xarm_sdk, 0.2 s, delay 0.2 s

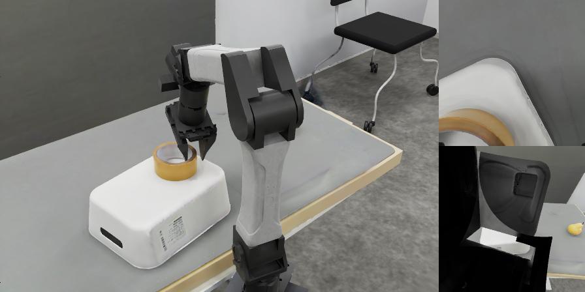R 202 244 122, 24 25 -94, 73 -69 0, 34. Camera -570 -198 743, 75 37 -55, 44 -90 0
arm.set_servo_cartesian([202.0, 243.6, 122.0, 179.9, -20.4, 46.8])
arm.set_gripper_position(391)

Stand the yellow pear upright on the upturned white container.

arm.set_servo_cartesian([210.1, 242.3, 155.7, 180.0, -20.9, 46.8])
arm.set_gripper_position(392)
